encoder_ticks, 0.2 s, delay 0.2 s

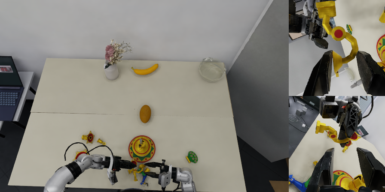R joints -5 -29 -2 -29 16 -8 73, 193 -32 166, 13 99 -9, 82 -5 57, 31. L joints -92 82 -99 -18 44 -37 29, 209 29 159, -1 -93 -36, 29 34 -89, 32. Camera 72 -42 1107, 46 3 -89, 3 -100 -2
1988,1719,2030,1716,2235,1955,2876,31,1006,2980,927,1849,2549,1632,2374,32

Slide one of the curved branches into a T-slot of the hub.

1964,1734,2076,1738,2225,1901,2887,29,1024,2958,937,1917,2617,1605,2506,0
